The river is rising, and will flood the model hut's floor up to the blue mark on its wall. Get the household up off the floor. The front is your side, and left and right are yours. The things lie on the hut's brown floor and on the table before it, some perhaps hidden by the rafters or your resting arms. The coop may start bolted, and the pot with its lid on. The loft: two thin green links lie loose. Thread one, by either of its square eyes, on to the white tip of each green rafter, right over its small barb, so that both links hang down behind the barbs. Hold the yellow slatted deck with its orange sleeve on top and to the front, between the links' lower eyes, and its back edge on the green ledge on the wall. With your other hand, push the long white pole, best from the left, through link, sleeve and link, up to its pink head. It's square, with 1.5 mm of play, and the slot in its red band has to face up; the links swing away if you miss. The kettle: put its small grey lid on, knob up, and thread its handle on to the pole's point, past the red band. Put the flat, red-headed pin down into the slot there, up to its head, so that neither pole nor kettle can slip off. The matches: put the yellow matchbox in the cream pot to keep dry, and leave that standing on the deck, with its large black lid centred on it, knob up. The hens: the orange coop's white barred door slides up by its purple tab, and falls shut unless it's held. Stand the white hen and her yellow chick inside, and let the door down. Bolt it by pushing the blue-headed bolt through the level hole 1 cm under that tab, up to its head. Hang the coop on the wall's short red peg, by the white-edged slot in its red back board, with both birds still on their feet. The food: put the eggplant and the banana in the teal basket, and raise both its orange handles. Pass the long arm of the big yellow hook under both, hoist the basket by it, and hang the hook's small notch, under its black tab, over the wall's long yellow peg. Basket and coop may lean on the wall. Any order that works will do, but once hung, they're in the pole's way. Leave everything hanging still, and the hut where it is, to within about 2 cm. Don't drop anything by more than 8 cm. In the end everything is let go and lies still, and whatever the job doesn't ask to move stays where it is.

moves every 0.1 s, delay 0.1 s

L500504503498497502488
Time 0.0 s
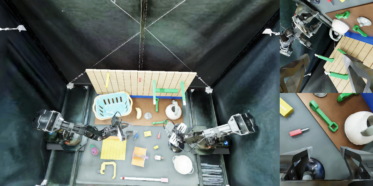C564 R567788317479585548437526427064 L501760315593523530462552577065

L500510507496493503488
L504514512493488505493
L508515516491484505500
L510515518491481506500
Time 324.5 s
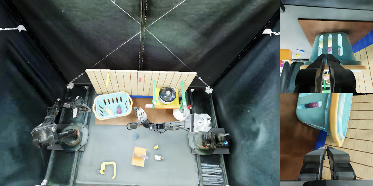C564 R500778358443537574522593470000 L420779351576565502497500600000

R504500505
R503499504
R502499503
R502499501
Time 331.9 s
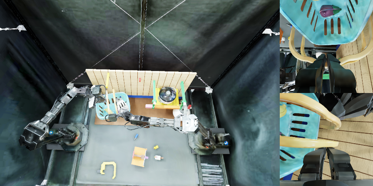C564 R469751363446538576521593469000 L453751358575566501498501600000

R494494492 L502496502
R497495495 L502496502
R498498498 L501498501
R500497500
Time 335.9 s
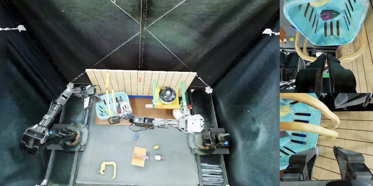C564 R474749360444536575521593470033 L446750357576565502497500600000

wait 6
R507501497495500500500
R520506490487498501500
R526507487484497502500
R518505493490498501500
R509505501496500500500
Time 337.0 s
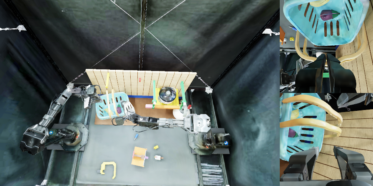C564 R478750355441543568520590460033 L446750357576565502497500600000

R504506506
R503505507
R503504507
R503504507
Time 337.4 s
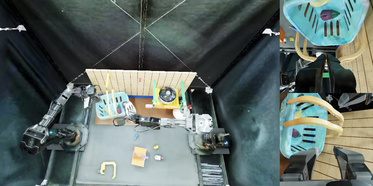C564 R480750354441545567520588458033 L446750357576565502497500600000

R502504506
R500502503
R500502501
R500502500
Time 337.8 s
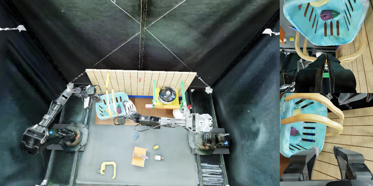C564 R481750356441545567520588457033 L446750357576565502497500600000

R500502500
R500502500
hold
hold
hold
R500502500
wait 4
R500503497498499499500
R500510487495497499500
R502519473491493499500
R505524456487489500500
R508525439482486501500
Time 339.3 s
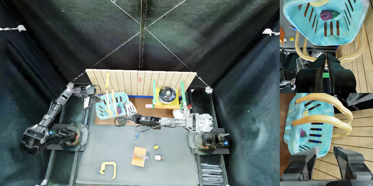C564 R482757352440552561522584451033 L446750357576565502497500600000

R512527423478484502500
R518528414474483503500
R525527410472484504500
R533522410471486506500
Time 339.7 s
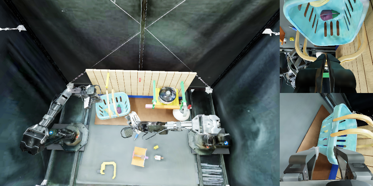C564 R486767332432563538530571436033 L446750357576565502497500600000

R539517413470489508500
R543512420470491509500
R547509432471495509500
R549506445473499510500
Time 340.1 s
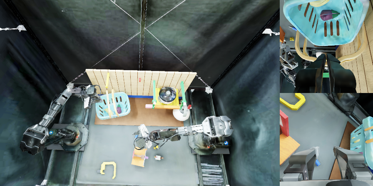C564 R500775301422563502534545417033 L446750357576565502497500600000

R549504459476503510500
R547503472478506509500
R544502484481508509500
R541503494486509508500
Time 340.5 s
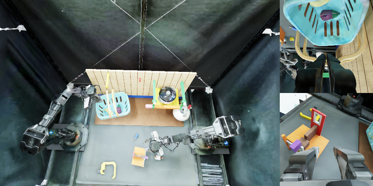C564 R517776288415551489526523406033 L446750357576565502497500600000

R537505501489509506500
R532506505493508504500
R525506506495507503500
R517506503498504502500
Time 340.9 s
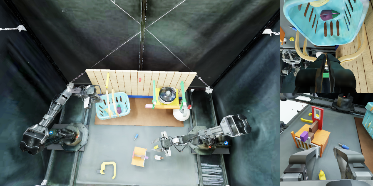C564 R529777289410543493513511401033 L446750357576565502497500600000

R509505500
R505506498
R502505497
R502504496
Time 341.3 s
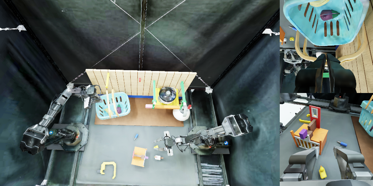C564 R532777290409541495509509401033 L446750357576565502497500600000

R502505496
R502505497
R502505497
R501505499
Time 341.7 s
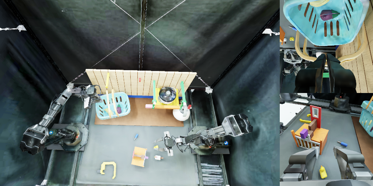C564 R532777289409541495510510401033 L446750357576565502497500600000

R501503499
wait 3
R500501498499500500500
R500504492496501500500
R499505483493502501500
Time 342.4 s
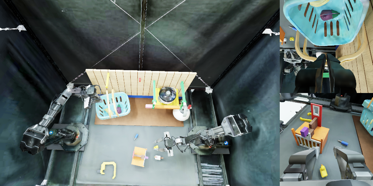C564 R532778289409541494511510401033 L446750357576565502497500600000

R501509475490503502500
R503512471488505502500
R506515471489507502500
R511518474490508502500
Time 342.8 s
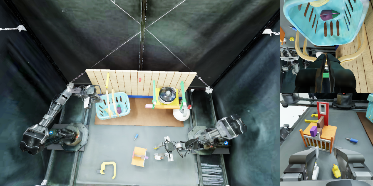C564 R533782280408539494506499400033 L446750357576565502497500600000

R515518478493509504500
R519517484496510505500
R522514490499510507500
R524509495502510508500
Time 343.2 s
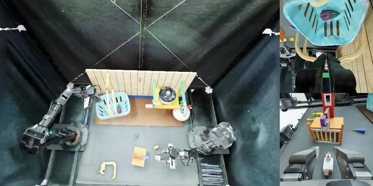C564 R538789271406535501496491400033 L446750357576565502497500600000

R525504500505509510500
R523500503505507511500
R520496504505505511500
R516494505505504509500
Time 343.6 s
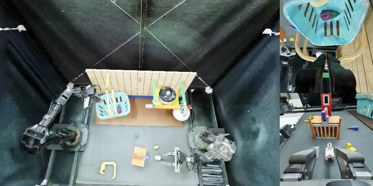C564 R547791270403524511488496401033 L446750357576565502497500600000

R511495504504503506500
R506497504502502503500
R502498504
R501498503
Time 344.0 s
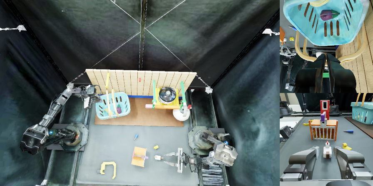C564 R550790270402517514486500401033 L446750357576565502497500600000

R501499502
R501499502
hold
hold
L500498494496498500540
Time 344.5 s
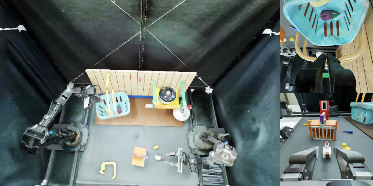C564 R550790270402516515485500401033 L446750357576565502497500600000

L499496490493496499540
L499494482487494499530
L499493476483493499510
L500493472480492499500
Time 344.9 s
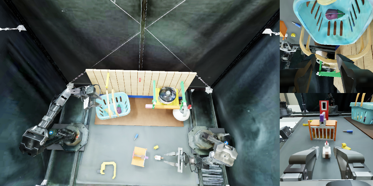C564 R550790271402516515485500401033 L446748354576565499491511599039

L501494471480493500500
L503494469480493500500
L505496469480494501500
L507497469480494501500
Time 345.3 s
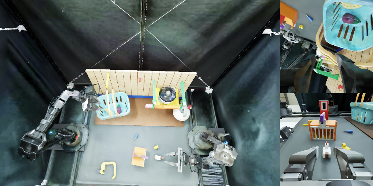C564 R550790271402516515485500401033 L446745345577563492480536591039

L508498468480494501500
L511498467479494501500
L513499468480495501500
L517500467480495502500
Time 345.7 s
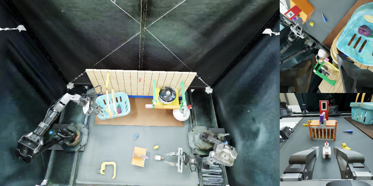C564 R550790271402516515485499401033 L448744335577562484473555579039

L520501466480495502500
L523502466481496501500
L525503466482497500500
L521503474486498500500
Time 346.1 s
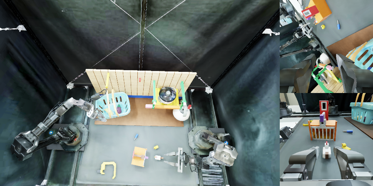C564 R550790271402516515485499401033 L456743322578557473466574558039

L521503475488498500500
L524505473487497501500
L527505469486498501500
L527506468487498501500
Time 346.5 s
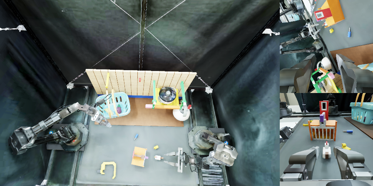C564 R550790271402516515485499401033 L464743313579552467464583543039

L526508468487496501500
L525508467488496501500
L516507477492498501500
L514508476492497502500
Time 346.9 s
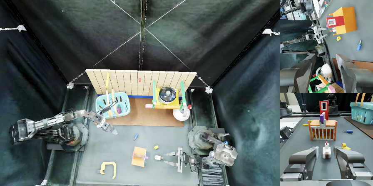C564 R550790271402516515485499401033 L472744302580547462462588530039

L516509473490495503500
L519512464489495503500
L513509475493497502500
L510512476493496504500
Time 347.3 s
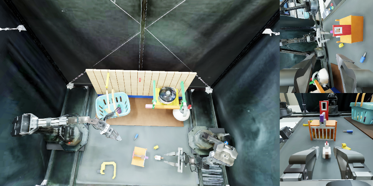C564 R550790271402516515485499401033 L479747292581544461459590516039

L510514473491493506500
L510516468491493506500
L507519466491492507500
L505522468490490509500
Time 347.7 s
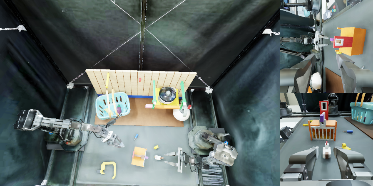C564 R550790271402516515485499401033 L483750282582544463453588501039

L502518476493492507500
L498520476494491508500
L495523476493489510500
L491527473492487512500
